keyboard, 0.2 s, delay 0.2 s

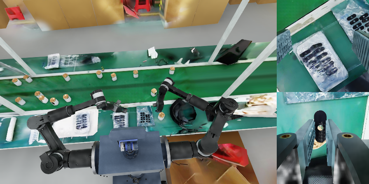R 152 1253 542, 0 100 0, -5 0 100, 13. L -146 1121 512, 21 90 39, 87 1 -49, 71. Camera 1398, -1 87 50, 100 1 0

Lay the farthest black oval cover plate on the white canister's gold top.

R> d2 r1 s1 x2
